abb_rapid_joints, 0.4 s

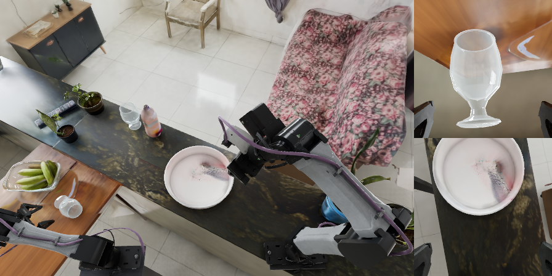R joints 39 75 91 -80 -5 -11, 203 -121 299, 28 35 -89, 78 -62 0, 89. L joints 77 167 121 -68 40 -51, 199 688 -119, 57 -44 -70, 66 75 7, 89. Camera -136 -26 914, 57 0 -82, -2 -100 -2
T_ROB_R: MoveAbsJ [39.5,75.0,91.1,-79.9,-5.4,-10.8], vmax, fine, tool0;
T_ROB_R: g_MoveTo 89.1;
T_ROB_L: MoveAbsJ [77.1,166.5,121.5,-67.9,40.4,-51.3], vmax, fine, tool0;
T_ROB_L: g_MoveTo 88.9;

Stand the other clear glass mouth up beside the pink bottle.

T_ROB_L: MoveAbsJ [77.2,168.4,121.7,-70.9,42.2,-51.9], vmax, fine, tool0;
T_ROB_L: g_MoveTo 89.6;
